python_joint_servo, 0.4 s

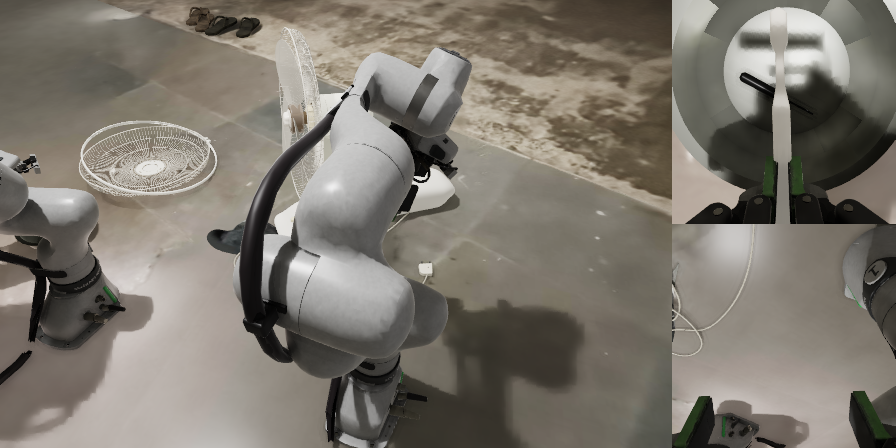R joints -9 -55 2 -148 17 80 50, 211 -346 373, -20 28 -94, -82 -57 0, 90. L joints 17 -31 58 -162 31 139 83, 149 712 126, 9 -5 -99, -57 -82 -1, 11. Camera -518 -479 1008, 70 22 -68, 31 -95 0
right.servo_j([-0.163, -0.953, 0.043, -2.582, 0.295, 1.393, 0.868])
right.gripper.move(0.090)
left.servo_j([0.298, -0.547, 1.011, -2.836, 0.546, 2.426, 1.440])
left.gripper.move(0.011)

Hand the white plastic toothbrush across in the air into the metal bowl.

right.gripper.move(0.091)
left.servo_j([0.046, -0.299, 1.283, -2.868, 0.473, 2.702, 1.518])
left.gripper.move(0.000)
